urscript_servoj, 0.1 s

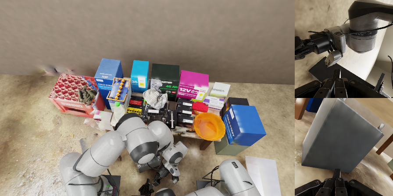R joints 110 93 0 -78 -60 99 138, 93 53 78, 97 -14 -22, 0 -84 54, 0. L joints -55 50 -11 -116 -14 110 55, 36 28 270, -65 56 -52, -60 5 80, 0. Camera -87 36 1490, 55 4 -83, 6 -100 -1
servoj([1.9217, 1.6268, -0.0023, -1.3639, -1.0484, 1.7278, 2.4016]) # right
rq_move(255) # right
servoj([-0.9580, 0.8699, -0.1976, -2.0271, -0.2434, 1.9219, 0.9525]) # left
rq_move(255) # left

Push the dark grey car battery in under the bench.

servoj([1.9336, 1.5804, -0.0113, -1.4730, -1.1203, 1.7959, 2.4152]) # right
servoj([-0.9198, 0.7809, -0.2025, -2.1639, -0.3844, 1.9710, 0.8548]) # left
